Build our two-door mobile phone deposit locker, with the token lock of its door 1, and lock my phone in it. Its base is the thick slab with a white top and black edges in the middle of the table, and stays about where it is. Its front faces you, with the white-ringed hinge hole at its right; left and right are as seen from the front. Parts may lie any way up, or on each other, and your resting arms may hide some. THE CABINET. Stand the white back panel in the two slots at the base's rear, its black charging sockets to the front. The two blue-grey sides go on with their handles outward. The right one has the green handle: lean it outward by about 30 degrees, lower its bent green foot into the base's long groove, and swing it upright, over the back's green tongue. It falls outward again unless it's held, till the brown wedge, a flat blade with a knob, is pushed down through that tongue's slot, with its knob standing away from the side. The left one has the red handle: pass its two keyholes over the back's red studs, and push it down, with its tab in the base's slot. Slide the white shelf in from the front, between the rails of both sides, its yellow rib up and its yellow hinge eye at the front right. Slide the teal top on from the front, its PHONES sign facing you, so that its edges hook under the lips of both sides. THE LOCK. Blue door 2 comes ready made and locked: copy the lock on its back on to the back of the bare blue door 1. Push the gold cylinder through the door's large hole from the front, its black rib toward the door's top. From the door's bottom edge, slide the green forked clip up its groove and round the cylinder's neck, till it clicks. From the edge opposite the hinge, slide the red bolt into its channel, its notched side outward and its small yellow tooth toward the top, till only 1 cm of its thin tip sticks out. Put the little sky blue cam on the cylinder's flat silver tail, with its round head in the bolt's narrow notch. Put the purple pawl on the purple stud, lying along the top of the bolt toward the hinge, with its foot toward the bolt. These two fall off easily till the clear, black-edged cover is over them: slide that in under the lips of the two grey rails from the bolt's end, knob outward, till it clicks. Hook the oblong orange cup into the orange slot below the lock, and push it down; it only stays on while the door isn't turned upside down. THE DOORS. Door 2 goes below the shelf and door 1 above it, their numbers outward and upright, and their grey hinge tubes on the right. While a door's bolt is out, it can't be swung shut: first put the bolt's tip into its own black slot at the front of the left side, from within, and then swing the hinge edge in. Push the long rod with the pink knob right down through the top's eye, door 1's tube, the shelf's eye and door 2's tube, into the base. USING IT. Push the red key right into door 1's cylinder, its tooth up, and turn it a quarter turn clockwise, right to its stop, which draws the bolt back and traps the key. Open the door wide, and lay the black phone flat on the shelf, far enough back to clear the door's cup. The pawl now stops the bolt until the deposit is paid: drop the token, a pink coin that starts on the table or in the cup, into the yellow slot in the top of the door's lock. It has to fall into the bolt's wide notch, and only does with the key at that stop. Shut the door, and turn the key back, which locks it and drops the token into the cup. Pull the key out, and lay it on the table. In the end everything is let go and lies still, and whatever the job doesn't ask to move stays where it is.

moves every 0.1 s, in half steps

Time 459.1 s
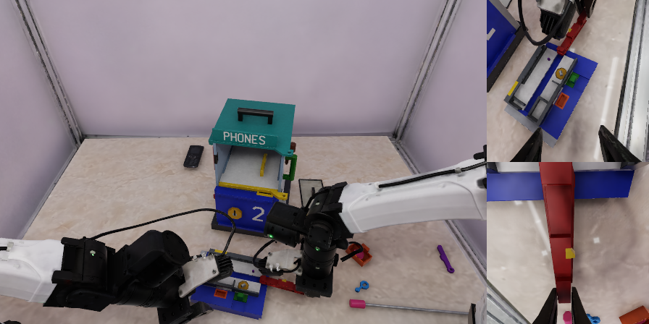C541 R535659331503600503523497597014 L481646324554578532533516407060

R498496501
R504500498
R505500497
R505500497
R505500497
R505500497
R505500497
R505500497
R505500497
R504500498
R504500498497500499504
hold
